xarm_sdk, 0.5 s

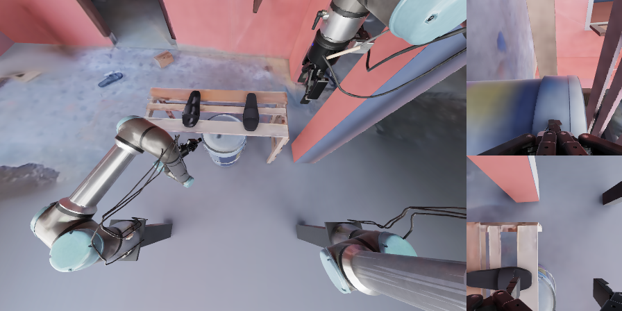R 482 -217 810, 0 1 -100, -100 6 0, 88. L 579 239 298, 68 -72 -16, 11 -12 99, 0. Camera 104 4 1178, 38 1 -92, 1 -100 -1
right.set_servo_cartesian([482.2, -217.1, 809.7, -179.8, 0.4, -93.7])
right.set_gripper_position(850)
left.set_servo_cartesian([578.9, 238.7, 298.4, 99.1, 0.0, 43.4])
left.set_gripper_position(0)

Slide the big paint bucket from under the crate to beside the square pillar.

right.set_servo_cartesian([482.0, -217.3, 810.0, -179.7, 0.4, -93.7])
right.set_gripper_position(848)
left.set_servo_cartesian([541.3, 222.9, 301.4, 99.9, 0.2, 43.9])
left.set_gripper_position(1)
